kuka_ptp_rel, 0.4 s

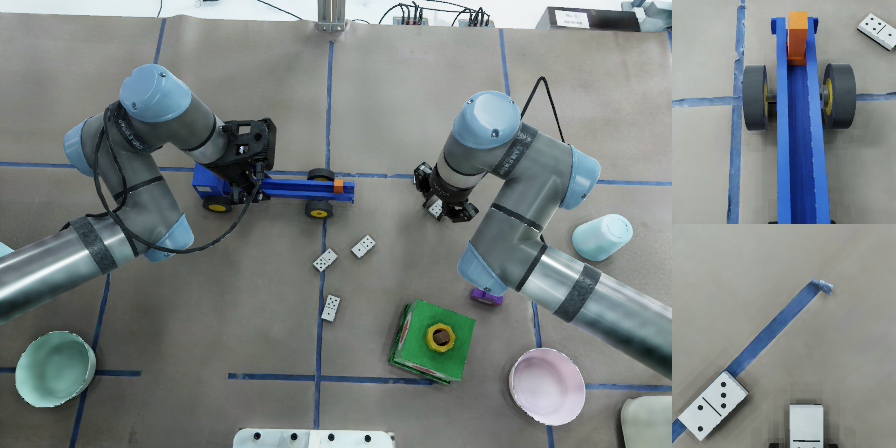R joints 40 -56 80 -77 116 105, 526 -220 16, 0 0 -100, -72 -70 0, 35. L joints -41 -131 -68 -132 -126 20, 549 115 42, 0 -35 -94, -100 1 -1, 33. Camera 195 -22 807, 35 0 -94, 2 -100 1

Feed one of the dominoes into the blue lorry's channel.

R: PTP_REL {A1 0.01, A2 0.01, A3 -0.08, A4 0.10, A5 0.01, A6 0.00}
R: GRIP(0.0)
L: GRIP(0.0)
